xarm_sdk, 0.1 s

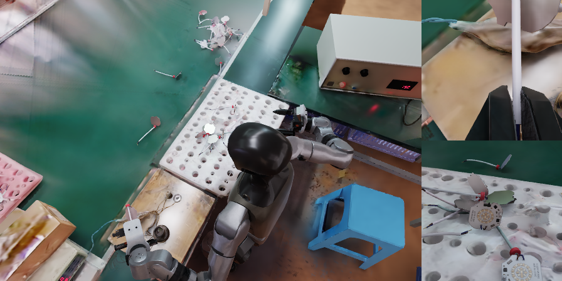R 82 -306 179, 90 43 -3, 43 -90 0, 82. L 255 308 123, 68 -26 -69, -52 -83 -19, 3. Camera -50 303 983, 30 -42 -86, -81 -58 0
right.set_servo_cartesian([82.1, -305.5, 179.2, -172.8, -88.1, 18.4])
right.set_gripper_position(847)
left.set_servo_cartesian([255.1, 308.4, 122.8, -164.3, -44.6, -43.1])
left.set_gripper_position(35)

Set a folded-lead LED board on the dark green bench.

right.set_servo_cartesian([82.2, -305.6, 179.1, -172.5, -88.1, 18.1])
right.set_gripper_position(848)
left.set_servo_cartesian([235.6, 337.8, 118.3, -161.5, -42.7, -41.6])
left.set_gripper_position(0)
